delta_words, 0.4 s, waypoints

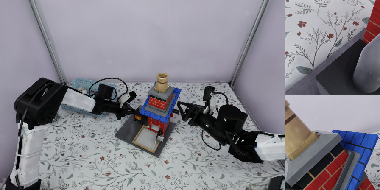R 162 447 470, -52 7 85, 75 52 42, 61. L -52 619 609, 82 51 26, 30 0 -95, 0. Camera 678, 0 64 77, 100 1 0

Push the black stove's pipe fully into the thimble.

R right 0 tipaway 0 open 1 L left 23 up 32 near 4 tipnear 3 tipleft 2 open 13
